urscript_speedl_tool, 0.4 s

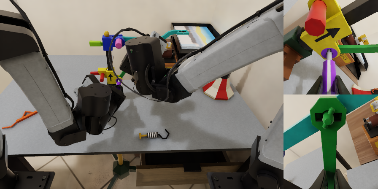R -12 277 497, -17 18 97, 84 54 5, 11. L -72 374 449, 23 16 96, 53 -85 2, 14. Camera 465, 2 66 75, 100 -3 0

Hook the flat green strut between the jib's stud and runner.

speedl(in_tool([0.000, 0.000, 0.000, 0.00, 0.00, 0.00]), a=5) # right
rq_move(255) # right
speedl(in_tool([0.011, 0.003, 0.029, 0.00, 0.00, 0.00]), a=5) # left
rq_move(255) # left
